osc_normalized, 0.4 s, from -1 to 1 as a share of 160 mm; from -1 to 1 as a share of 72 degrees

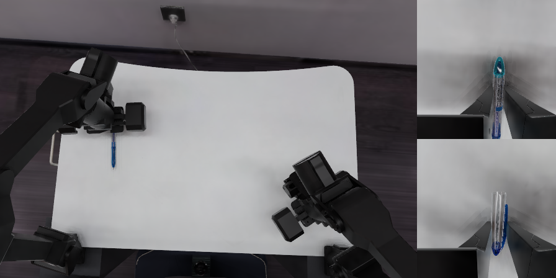R 124 -232 14, 0 1 -100, 56 -83 -1, 12. L 292 231 13, -2 0 -100, 8 -100 -1, 7. Camera 148 -6 751, 16 1 -99, 4 -100 0

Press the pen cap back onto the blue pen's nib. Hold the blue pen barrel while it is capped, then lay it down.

[-0.002, 0.000, 0.022, 0.001, 0.001, 0.000, 1.00, 0.002, -0.001, 0.025, 0.000, 0.000, 0.000, 1.00]
